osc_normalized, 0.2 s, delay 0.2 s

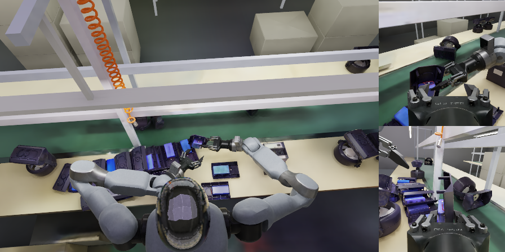R 497 -112 183, 29 93 -24, 96 -28 8, 33. L 394 -81 269, 69 -60 -41, -65 -76 0, 75. Camera -105 -18 1390, 51 -2 -86, -7 -100 -2

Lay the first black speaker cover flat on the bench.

[0.004, -0.085, 0.045, 0.135, 0.269, -0.084, 0.70, 0.000, 0.000, 0.000, 0.000, 0.000, 0.000, -0.50]
